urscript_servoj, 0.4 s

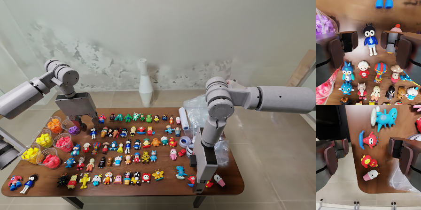R joints -5 77 -4 -92 85 86 -7, 347 -170 63, 0 0 -100, 100 -8 0, 101. L joints -141 -71 139 -74 -44 96 -44, 650 421 55, 10 1 -100, 10 -99 0, 62. Torso joints 309. Base. Camera 60 1 796, 73 0 -68, 0 -100 -1
servoj([-0.0877, 1.3484, -0.0613, -1.6092, 1.4891, 1.4983, -0.1295]) # right
rq_move(0) # right
servoj([-2.4679, -1.2364, 2.4273, -1.2898, -0.7631, 1.6775, -0.7741]) # left
rq_move(100) # left
set_torso([0.309])
set_base([0.000, 0.000, 0.0000])

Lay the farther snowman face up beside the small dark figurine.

servoj([-2.4993, -1.3046, 2.4341, -1.2012, -0.7583, 1.6778, -0.7050]) # left
rq_move(101) # left
set_base([0.000, 0.000, 0.0065])
